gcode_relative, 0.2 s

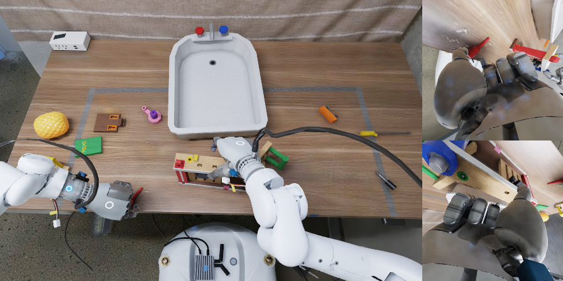R 444 4 146, 3 26 -97, -99 14 1, 65, tips -58 -125 235, -54 -202 235, -20 -142 134, 1 -143 131, 21 -149 123. L 370 272 26, 48 -9 -87, -19 -98 -1, 38, tips -68 142 220, -68 191 221, -32 149 122, -11 150 120, 9 156 112. Camera 158 9 845, 46 1 -89, -1 -100 -1

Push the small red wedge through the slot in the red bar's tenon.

T1 G91 G1 X0.1 Y0.1 Z-4.7 A0.0 B0.0 C0.0 S67.6
T2 G91 G1 X0.8 Y0.2 Z-4.8 A-0.1 B0.2 C0.0 S37.3
